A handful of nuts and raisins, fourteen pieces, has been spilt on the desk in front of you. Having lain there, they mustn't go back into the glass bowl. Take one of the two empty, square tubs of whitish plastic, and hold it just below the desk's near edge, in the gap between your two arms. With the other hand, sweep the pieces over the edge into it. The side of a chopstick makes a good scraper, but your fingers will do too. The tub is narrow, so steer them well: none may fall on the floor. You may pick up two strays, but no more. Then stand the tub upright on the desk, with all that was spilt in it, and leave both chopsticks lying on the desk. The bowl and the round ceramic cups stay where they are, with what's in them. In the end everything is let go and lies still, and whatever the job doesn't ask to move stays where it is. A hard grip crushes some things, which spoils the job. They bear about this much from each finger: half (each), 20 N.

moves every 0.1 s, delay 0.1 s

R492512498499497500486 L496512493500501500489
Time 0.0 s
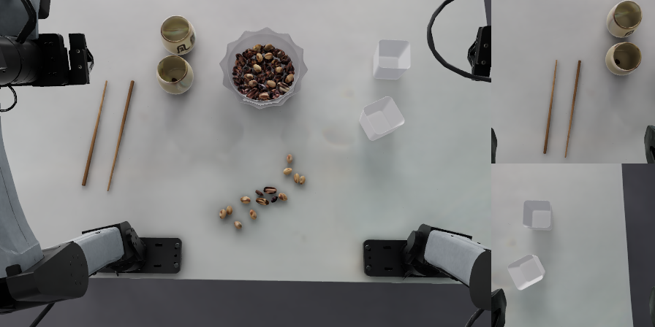C576 R587642324503587548600498497098 L422645326500589545600500501098

R483525497497493499486 L492525485499502500489
R476532495497490499493 L489531479500503500494
R482519495499493499500 L494516484502504500500
R483517494500493498486 L495515485503505500488
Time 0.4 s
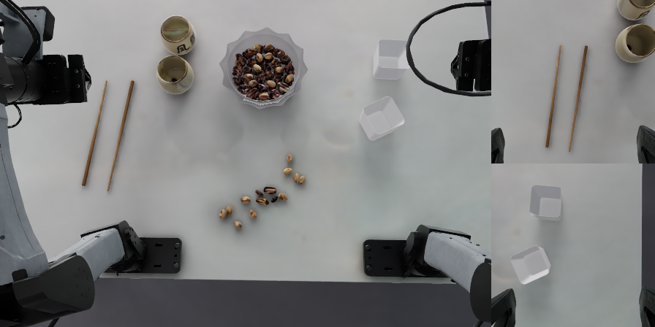C576 R582651323499590544600500504085 L418655321499591541600500502088

R481521496500492497486 L494520485503505499488
R477529494498490497493 L492529480501505499494
R484520495499493498500 L496518487502505499500
R485520495499493498486 L496518487503506499488
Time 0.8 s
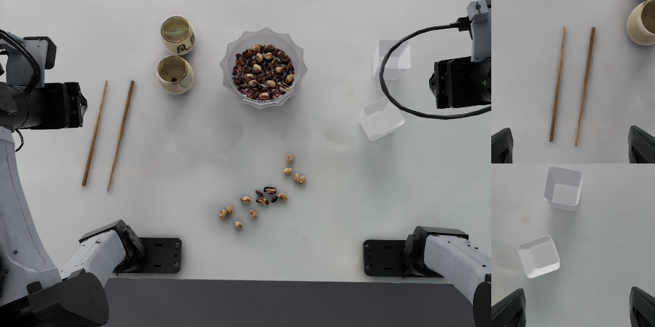C576 R575660321495591541599499513072 L415664315500592539600500500077

R482522496500492497486 L494521486504506499488
R477529494498491497493 L493528481502506499494
R485520495499494497500 L497517489503506500500
R486520496499494497486 L497518489503507500488
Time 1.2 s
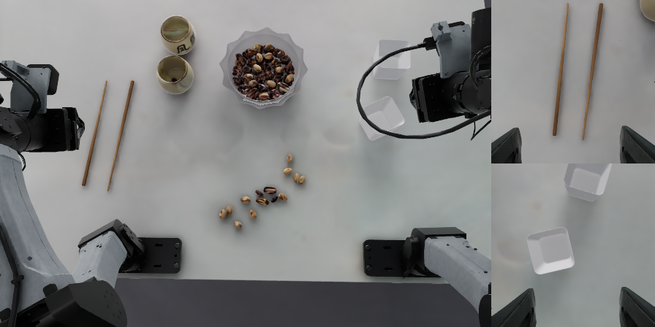C576 R568670320493593537597498524058 L412673309501593538600499498066

R483522497500494497486 L494522488504506500488
R478529495499492497493 L492529482503506500494
R485521495499495498500 L496518489503506500500
R486520495499495498485 L497518490503507500488
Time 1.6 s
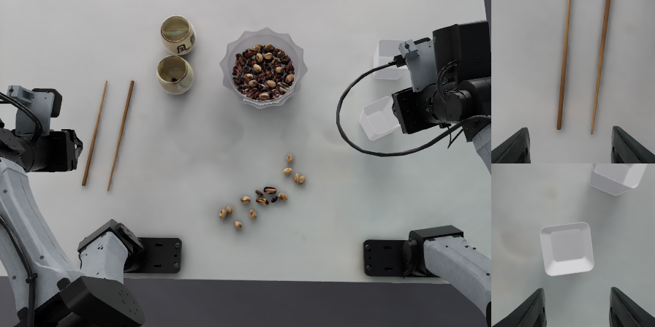C576 R562679318492594533594497533045 L409683303502593537600499497055

R483523497500494498485 L494521489504507500488
R480529496499493497493 L493527485503506500494
R486522496498495497500 L496519490504507500500
R494512498 L497514493504507501488
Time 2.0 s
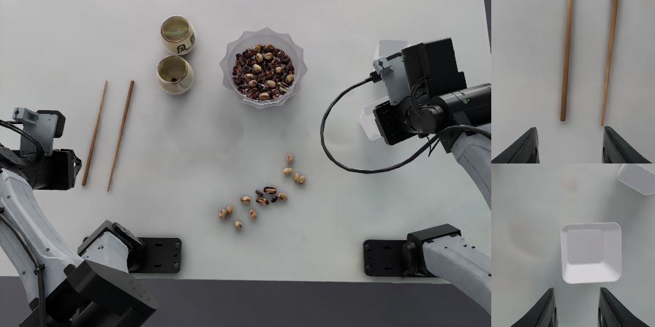C576 R556687316490595531591496541030 L407692297504594535600498494044

R499504501 L496512495505506501488
R500502502 L496512495504505501494
R499501501 L497510497504505500500
L498507499504505500500
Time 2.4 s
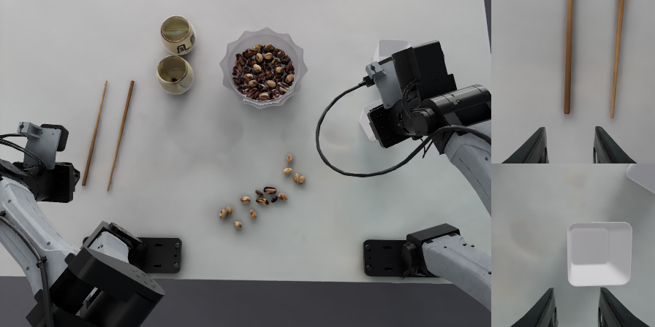C576 R555689316491595530590495543030 L405698293504594535600499491032

L499506500504504500500
L499506500503503500500
L499505500503502499500
L499505500503502499500
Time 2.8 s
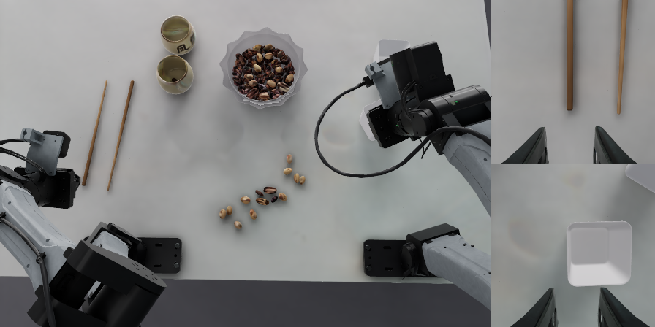C576 R555689316492595530591494542030 L404700291504594535599499489032

L499505500503502499500
L500503502504502499500
L500500503504502499500
L500499504504502499500
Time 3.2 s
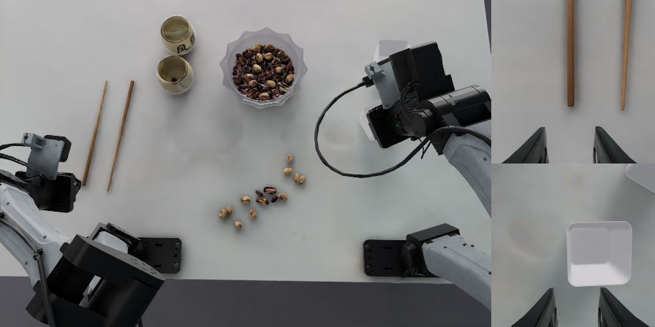C576 R555689316492595530591494542030 L404702290505594535599499488032

L501498505504501499500
L501498505504501499500
L501498505504500499500
L501498504
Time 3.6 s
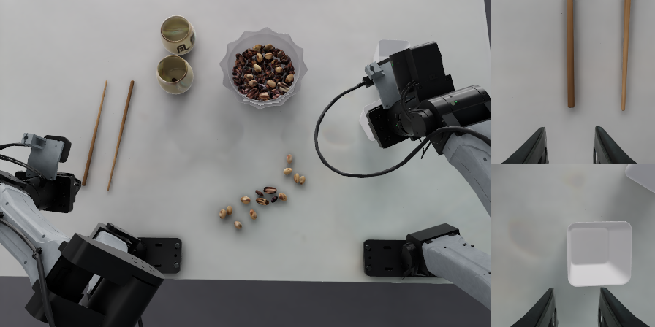C576 R555689316492595530591494542030 L404702290506593536599499487032

L501498503
L500499502
hold
hold
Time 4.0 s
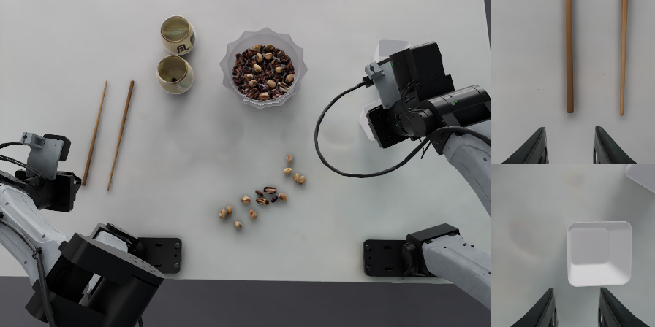C576 R555689316492595530591494542030 L404702291506592538599499487032

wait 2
R498514507494500498500 L500510506
R496526513489500496500 L501520512
R496522512490501496500 L504518509
R496514514494501497500 L506521505496499497500
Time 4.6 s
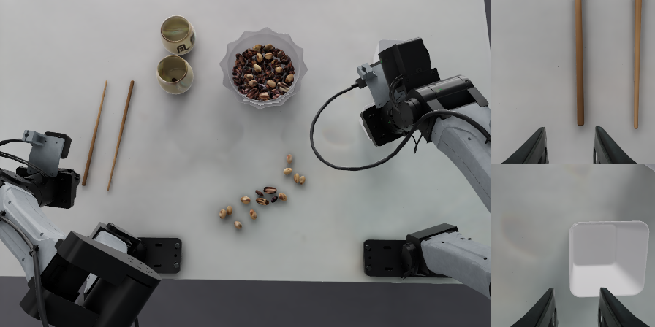C576 R554697316496598520590495543030 L403705294504591540599501486032

R496507518498501498500 L502521504497499499500
R497506517499501498500 L503519501497499499500
R497506513499501498500 L503515498496498498500
R497504514500501498500 L502511498497499499500
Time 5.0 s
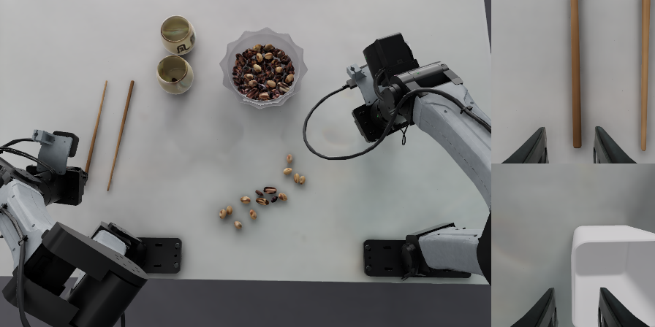C576 R553703318499599512590496543030 L404711296505591540599500487032

R497504514500502498500 L501510498497499500500
R498503513500502499500 L501509498497500500500
R498497512 L501509498497500500500
R499493511 L501511498497500500500
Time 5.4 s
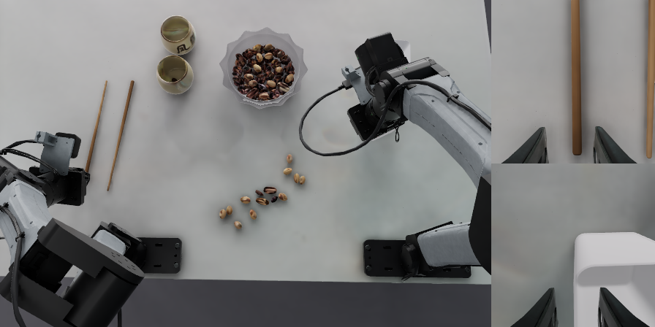C576 R553707319501600508590495543030 L404713296505591540599500487032

R499492511503501500500 L502509497497500500500
R499492511503501500500 L502509497496500500500
R499492511503501500500 L501510498497500500500
R499492510503501500500 L500509498497499500500
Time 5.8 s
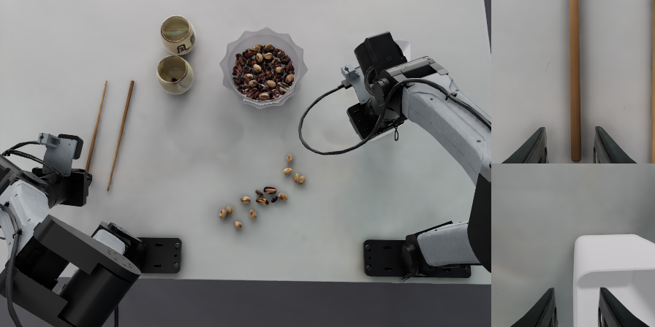C576 R553707320501600508590495543030 L404716296505591540599500487032

R499494507 L501507497497499500500
R500497503 L501504498497499500500
L501504497497499500500
L501504497497500500500
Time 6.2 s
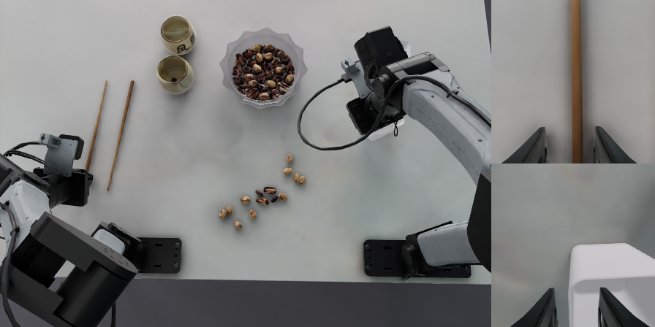C576 R552706322501599511591494542030 L404717296505591540599500487032

L501504497497500500500
L501504497497500500500
L501504497497500500500
L501504497497500500500
L501504496497500500500
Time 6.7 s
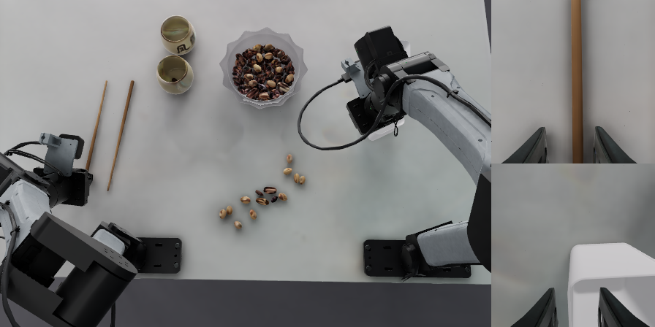C576 R552706322501599510591494542030 L404717296505591540599500487032

L501503496497500499500
L501503496497500499500
L501503496497500499500
L501503496497500499500
L501501496497500500500
L501500496497500500500
R500500500500500500495 L501500497497499500495
R500500500500500500495 L500499497498499500495
R500500500500500500492 L499499497498499500492
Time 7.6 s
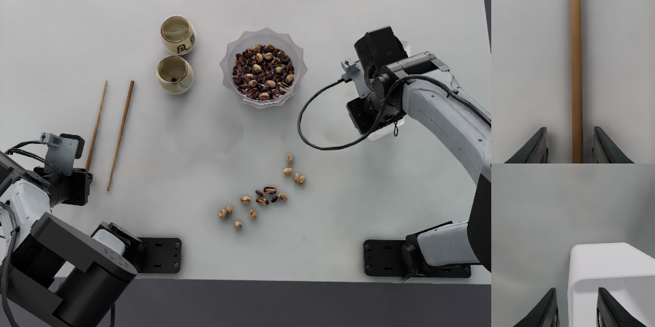C576 R552706322502599510591494542027 L404717297505592540599500487029

R500500500500500500492 L499499497498500500492
R500500500500500500493 L500499497498500500492
L500499498498500500495
L500499498
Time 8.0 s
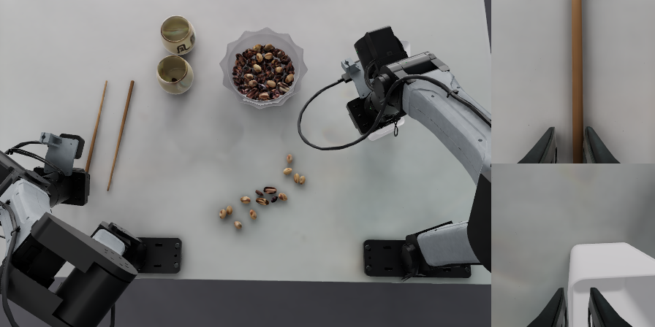C576 R552706322502599510591494542017 L404717296505592539599501487019

L500499498
hold
hold
R500500500500500500495 L498499500500500500495
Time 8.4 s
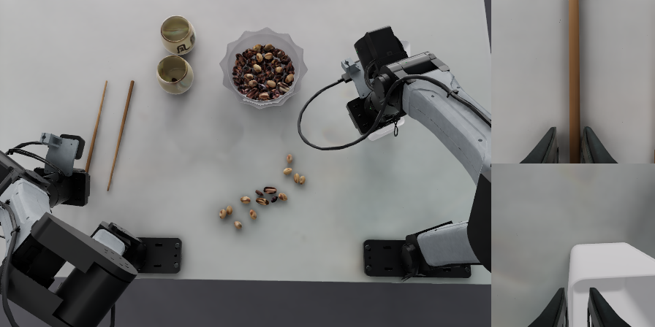C576 R552706322502599510591494542017 L404717296505592538599500487018

R500500500500500500495 L498499500500500500495
R500500500500500500494 L499499501500500500493
R500500500500500500495 L499499502501500500494
R500500500500500500495 L499499502501500500495
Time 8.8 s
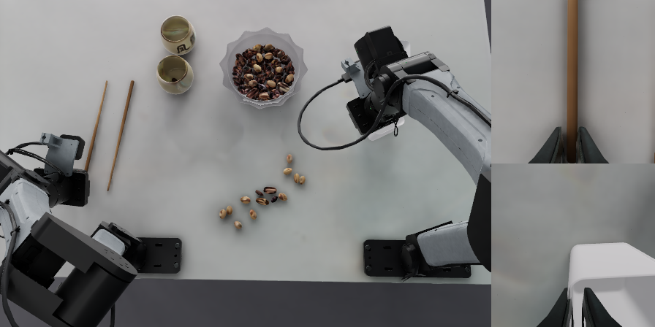C576 R552706322502599510591494542009 L404717295505593537599500488010

R500500500500500500495 L499499502501500500495
L499499502501500500495
L500499502501500500495
L500499501501500500495
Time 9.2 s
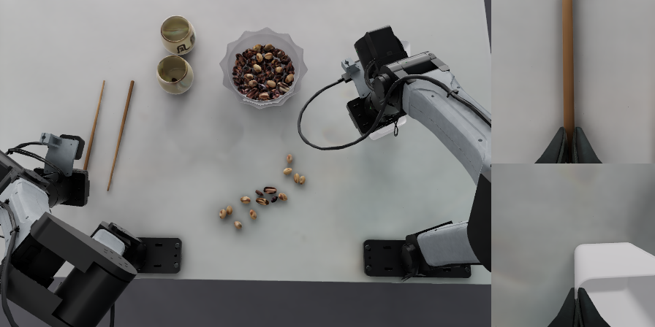C576 R552705322502599510591494542002 L404717295505593537599500488006

L500500501501500500495
R500485497500500500506 L500495501504500499506
R500470495 L501491501506500499500
R498463498 L501489503508501499500
R493457490506496502500 L500475505508502500500
R489454477506492502500 L500464505507502500500
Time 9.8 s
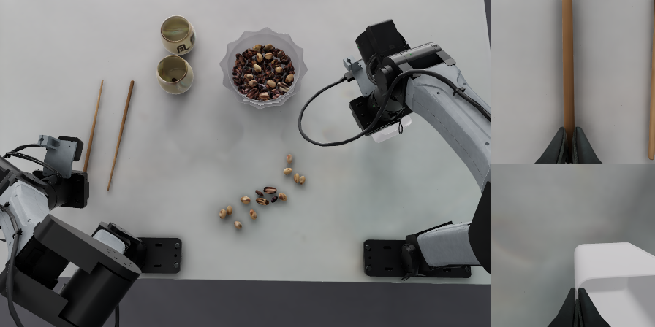C576 R553699319503600506590495543002 L405715294507592539599497489007

R486467466505489502500 L498458509507502503500
R485481467506487503500 L499459511508502505500
R486495462503487502500 L504464508506503503500
R493504466499491500500 L504474507505502502500
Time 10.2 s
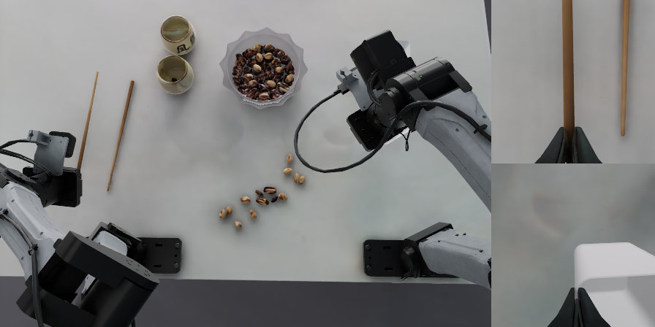C576 R548688309500599512584494553002 L406705294508591541599497488007

R493506465499491500500 L512481509505503502500
R492507462499490500500 L523485508504504502500
R490506455499488500500 L529486507504505501500
R494505466500492500500 L521491505503502501500
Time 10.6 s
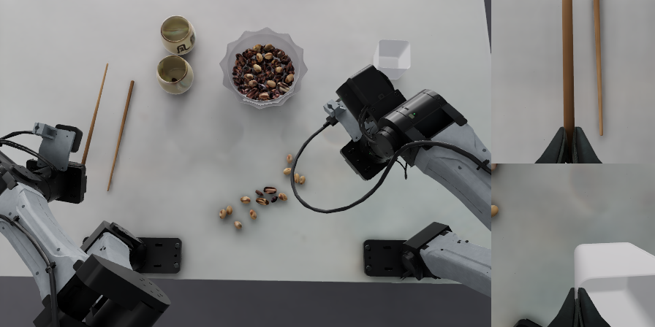C576 R544689297498599511576494565002 L412699296509590542598499481007

R494506467500493500500 L522495502501501500500
R494508463500492499500 L527498500500501500500
R493508457499490499500 L532500499499501500500
R497507468500494499500 L523503497
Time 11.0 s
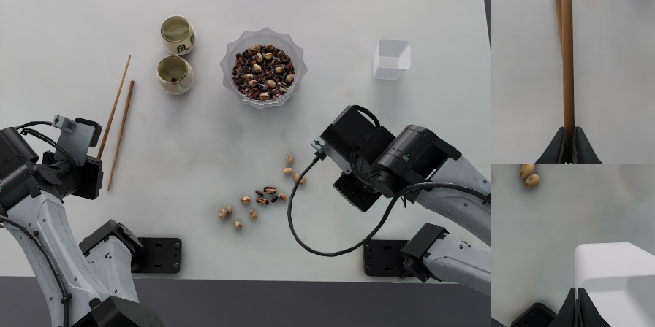C576 R540689285497599510566495575002 L421696299511589544596501473007

R497507469500495500500 L522505494498498499500
R495508466500493499500 L524505493498499499500
R494508459500491499500 L530504492498501499500
R497507471500495499500 L520505493
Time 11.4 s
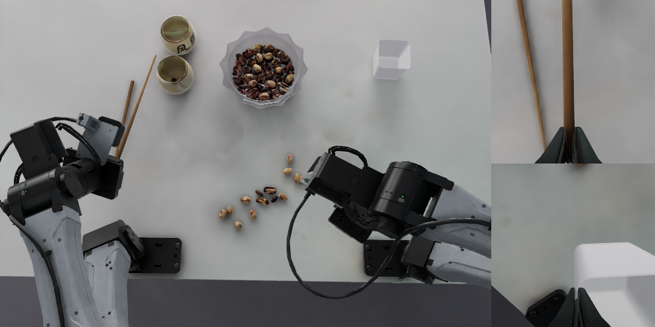C576 R536690274495599510555495583002 L430695299514589544594501467007

R498507471500496499500 L519506492498497500500
R497508468501495499500 L522506490498498501500
R495509461501492499500 L527505489498499501500
R499509473501496498500 L516506492498496501500
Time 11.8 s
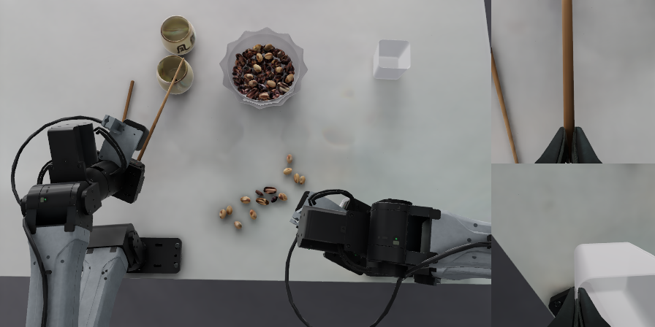C576 R533690262493599509544495590002 L441695297518588543592501460007

R497509475501497498500 L513507490498494501500
R494509471501495499500 L515507489499496501500
R490509464501492500500 L521506486500498501500
R493506475501495500500 L512506491500496501500
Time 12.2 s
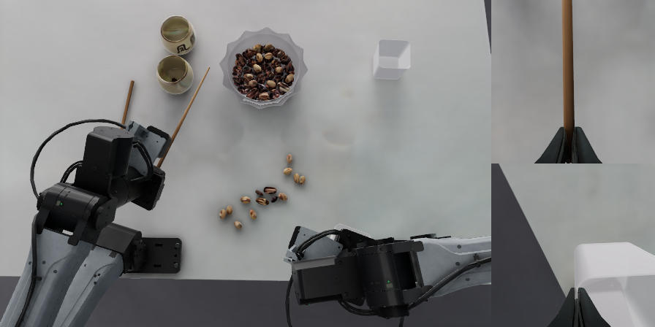C576 R531692250494599508533494594002 L450695294521589540589499454007

R491504475501496501500 L510507490500494501500
R487501470501493502500 L511508488500496502500
R483501463500491503500 L516508484500498502500
R487500474500494503500 L509507490501495502500
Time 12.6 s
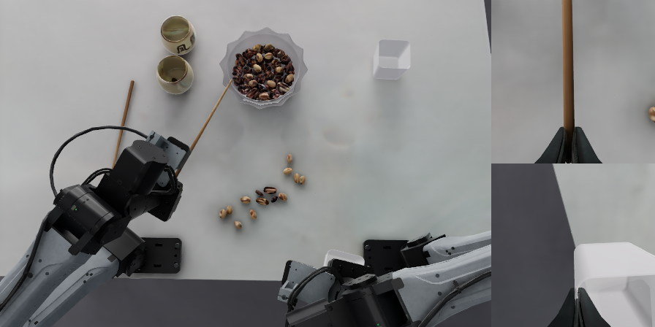C576 R529695239495600508522493597002 L458696289524590538586498449007

R487501474500494502500 L507509490501494502500
R485502469500492502500 L508509487501496502500
R483504462500489502500 L512510483501498502500
R488503473500492502500 L506508490501496502500
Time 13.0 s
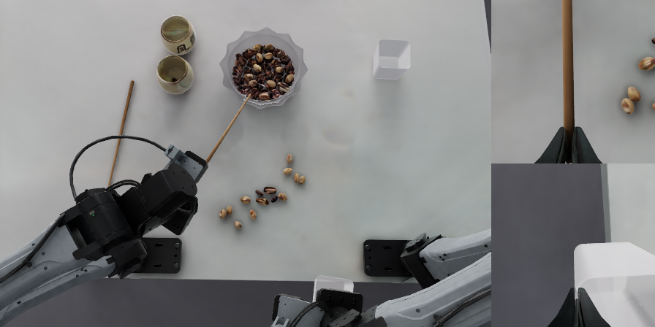C576 R525696228494600508512493599002 L464697283525590535583498445007

R491514482501494502500 L506511492501495502500
R491526486501495502500 L508514491501496501500
R493535488502495501500 L511517487501498501500
R503544500505497498500 L507521493501497501500
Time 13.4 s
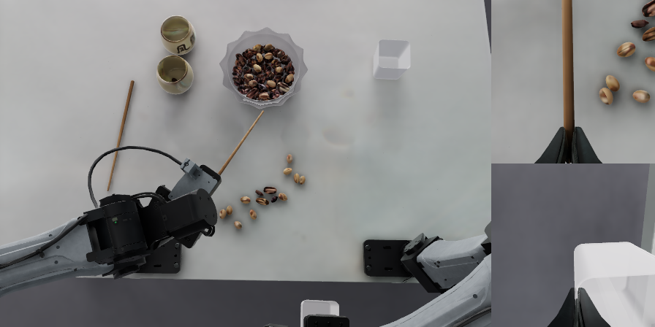C576 R520701219490599505504495600002 L468700277524592532582499443007

R507547508506498498500 L502524499501496501500
R508548513506499498500 L498527503501496502500
R508534513505499498500 L497519503501497502500
R509532513505499498500 L496517503
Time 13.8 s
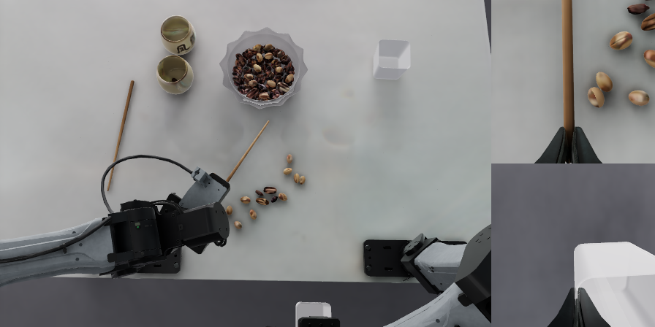C576 R520715218490599507502493600002 L470707275522593531583499444007

R506532512504499499500 L497515503500498501500
R507534513505499498500 L497515502
R509531515505499497500 L497514501
R507522513504499498500 L497512501
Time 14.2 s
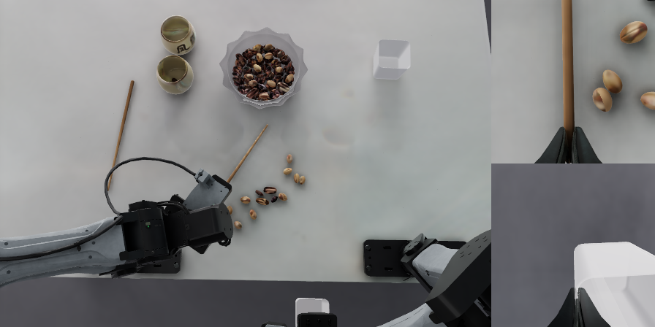C576 R520724219490599509502492600002 L470711275519593530583501444007

R507518514504499499500 L497510501499499501500
R506516513503499499500 L498509501
R507516514503499499500 L498508502
R507515514503500498500 L497508502
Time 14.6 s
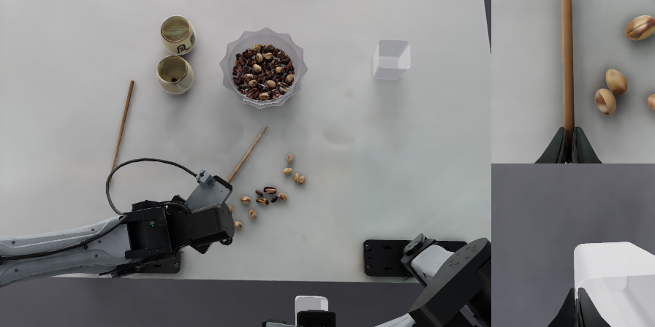C576 R520729219490599509501491600002 L470714275518594529583501445007

R507513514503500498500 L497507502
R506513514503500498500 L497507501500500501500
R506513515503500499500 L497507501
R506511514503500499500 L497506501
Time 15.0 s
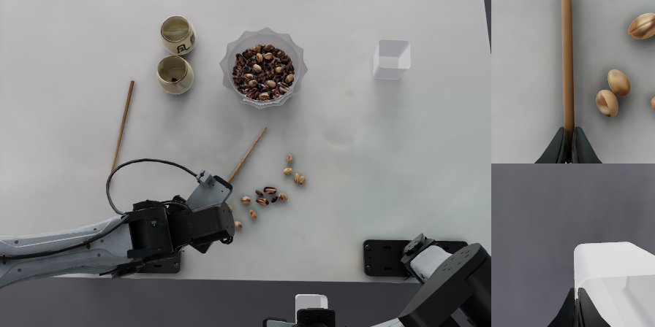C576 R521732220490599509501491600002 L470715275518594529584501445007

R506508514503500498500 L497506501
R505505512503500499500 L496506501
R505505512 L496506501
R505504511 L496505501
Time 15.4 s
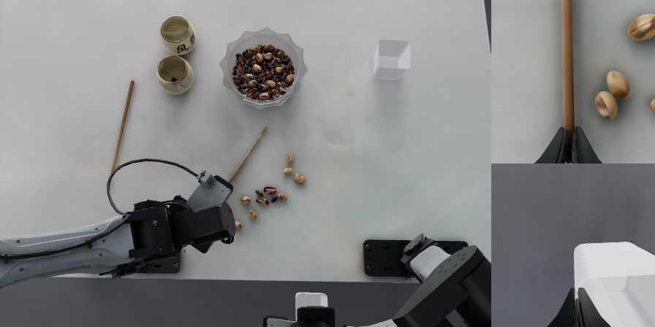C576 R521733221490599510501490600002 L470715275518594529584500445007

R505504511 L496504501
R504503509 L498502501
R501502506
R500501503
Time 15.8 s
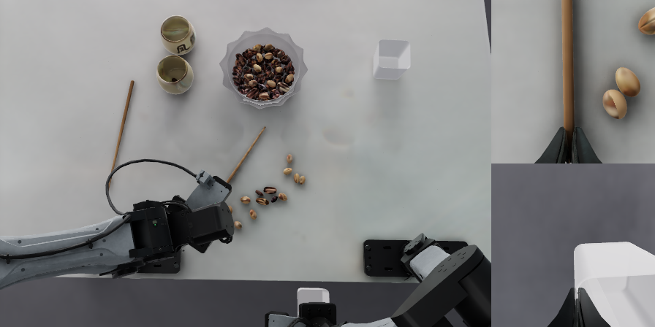C576 R522734223491599512501488599002 L469716275517594529583501445007

hold
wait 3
R498501502502500499500 L506496498499503499500
R497502504504500499500 L511494496499506499500
R495503506505500499500 L515494492499510499500
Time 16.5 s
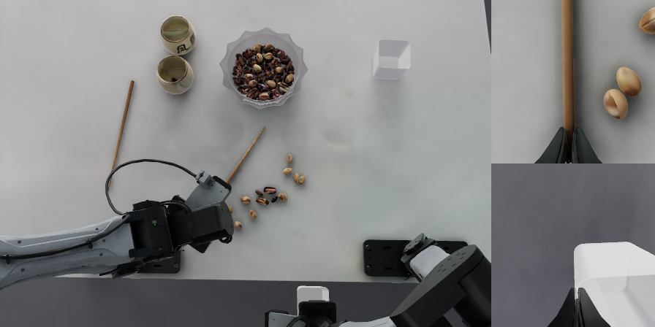C576 R522735224491599513501487599002 L469716275517594528583501444007

R492501505505500501500 L518494489498513499500
R489500504506500501500 L521493487498515499500
R488499504506500501500 L523492486499516499500
R487499504506500501500 L523492485499516499500
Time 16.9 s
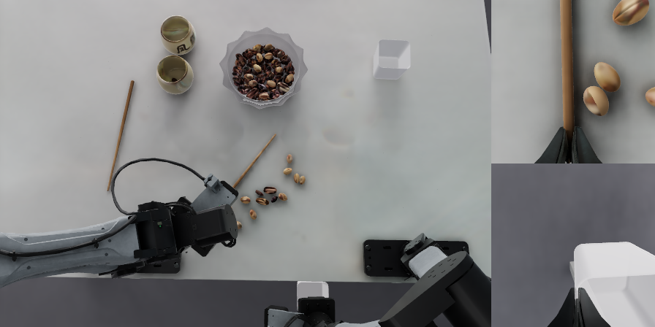C576 R522737227492598519501481598002 L472717273519595525577502436007

R487499504506500502500 L522492485499516499500
R487500504506500502500 L522493485499516498500
R488500504506500501500 L522493485499517498500
R490499503504500501500 L521493484499517499500
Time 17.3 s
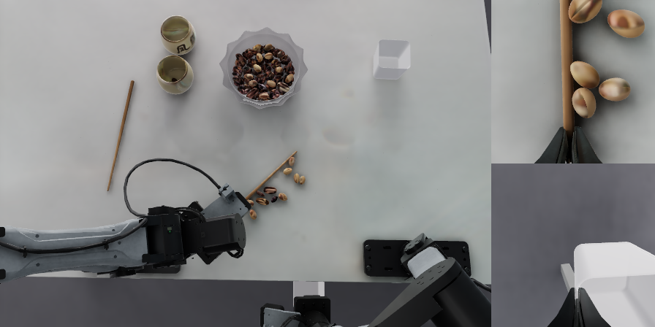C576 R520738229492596526501474597002 L476717270522595522567502425007

R491498500 L521493484499518499500
R492497498 L521493484499518499500
R493497497 L520493484499519499500
R493497496 L519493487499521499500
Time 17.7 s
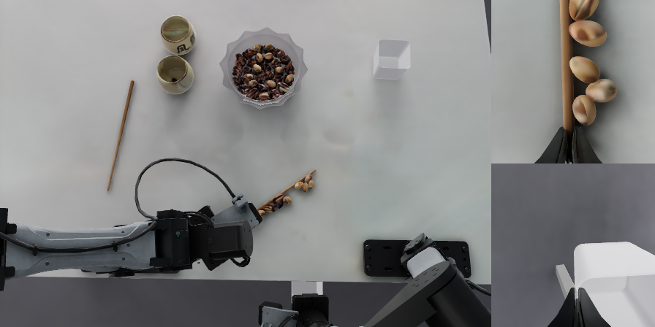C576 R519738230492596528501472596002 L480717267524595518554502416007

R493497496 L519493490499523499500
R494498497 L516493503499525499500
R497499499 L513493514499527500500
L510493522500530500500
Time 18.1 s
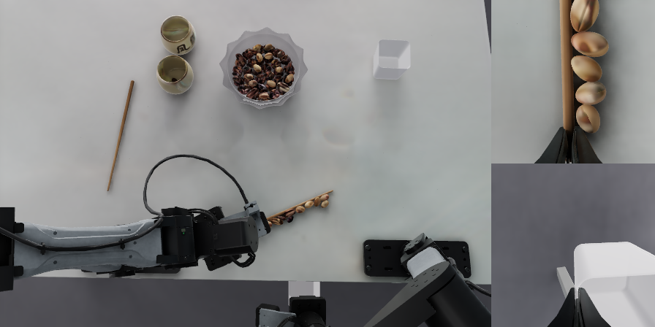C576 R518737229491596528501472596002 L483717267526596512537501407007

L511494523500533499500
L512494521500535498500
L514494519500536498500
L514494517500536498500
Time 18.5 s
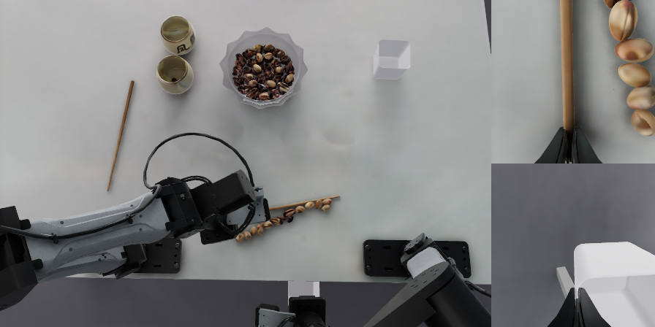C576 R517737229491596528501472596002 L482717276526597504514500401007

L514494515500535498500
L513494513500534498500
L513494512500533498500
L514494511500533498500
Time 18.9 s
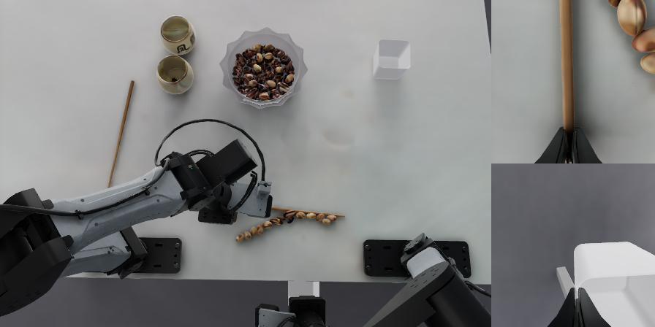C576 R517737230491596528501472596002 L484717282525597496484499401007

L515494510500532498500
L515495509500530497500
L514495508500528497500
L512495506500524497500
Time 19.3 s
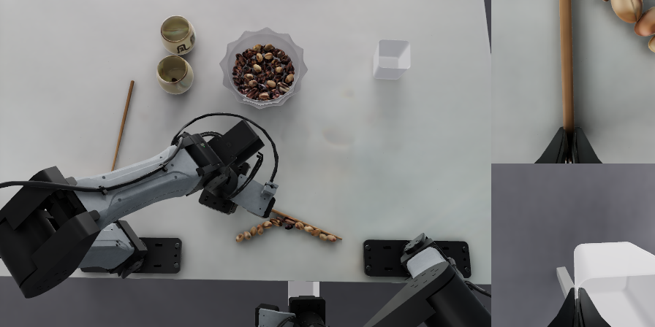C576 R517737230491596528501472596002 L486717286522597489457499410007

L512495505500521498500
L507497500499514499500
L504499497498509499500
L501500495497505500500
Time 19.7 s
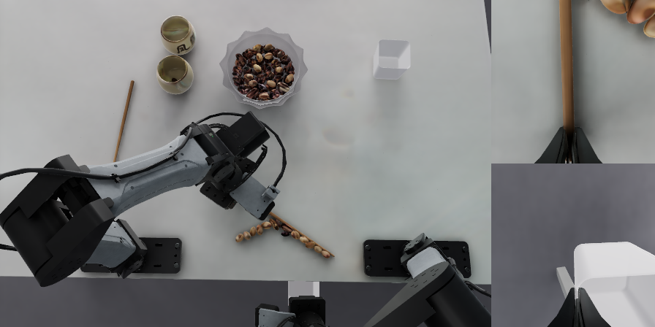C576 R517737230491596528501472596002 L487717287519597486442500419007

L501500493498503501500
L500500492
L499499491499501502500
L498499490
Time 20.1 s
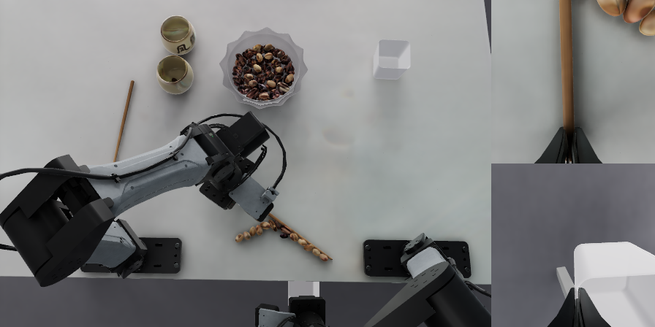C576 R517737230491596528501472596002 L487717287519597486440500420007

L499498490500501502500
L499497492
L499497494
L499497496
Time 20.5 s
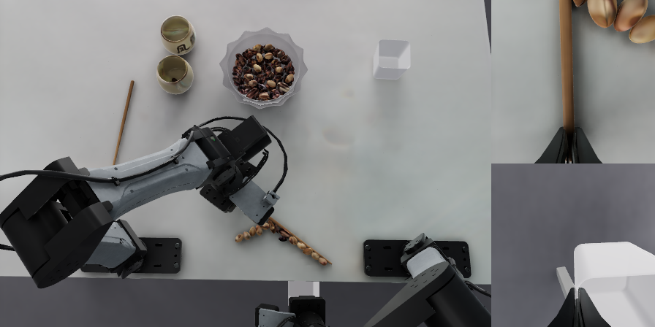C576 R517737230491596528501472596002 L487717286518597486439500421007

L500498496
L500498496
L500498497
L500498499
